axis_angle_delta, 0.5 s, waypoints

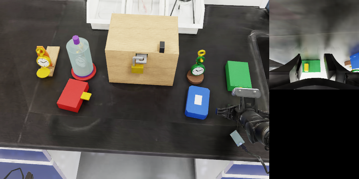R 508 -338 20, 73 -2 -68, 5 100 2, 38. L 185 303 170, 97 -1 -23, 4 99 14, 88. Camera 17 -17 816, 56 4 -82, 7 -100 0

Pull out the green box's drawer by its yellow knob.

right position: 2.3 -1.4 2.9; rotation: -0.22 -0.97 -0.04 5.0; gripper: 3.7
